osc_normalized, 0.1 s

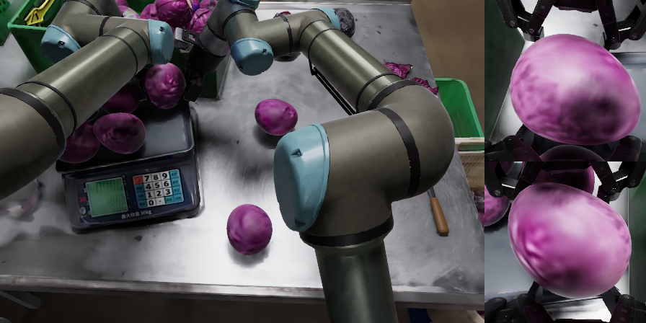R 675 228 154, -7 53 -84, 99 11 -1, 70. L 657 314 172, 4 -17 -99, -98 -21 -1, 81. Camera -6 15 859, 55 6 -83, 6 -100 -3

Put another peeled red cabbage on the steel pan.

[0.008, -0.015, -0.004, 0.000, 0.000, 0.000, -0.59, -0.002, 0.016, -0.005, 0.000, 0.000, 0.000, -0.83]
